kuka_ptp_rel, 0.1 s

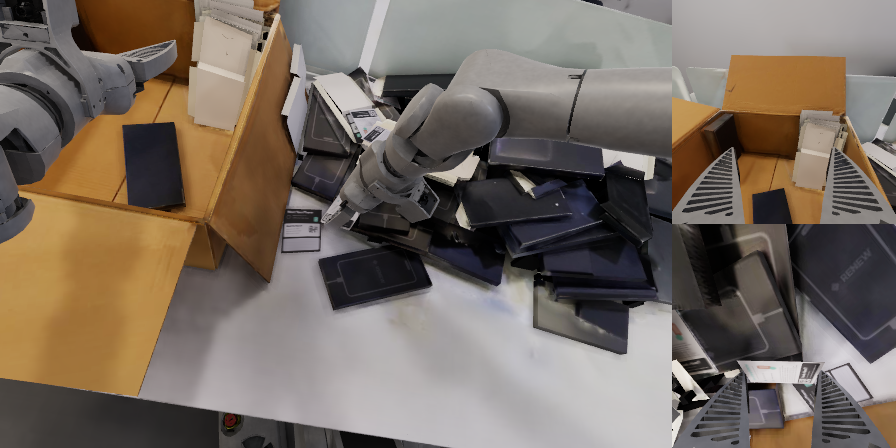R joints 25 -5 -129 -61 -71 46 2, 614 -8 43, 26 10 -96, -76 63 -14, 89. L joints 50 30 -7 -111 -33 67 -2, 735 325 299, 90 -12 -43, -13 -99 1, 119. Camera 256 188 686, 43 -24 -87, -17 -97 18

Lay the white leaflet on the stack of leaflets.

R: PTP_REL {A1 0.69, A2 -0.53, A3 0.15, A4 -1.09, A5 0.09, A6 -0.02, A7 -0.20}
R: GRIP(83.5)
L: GRIP(120.0)
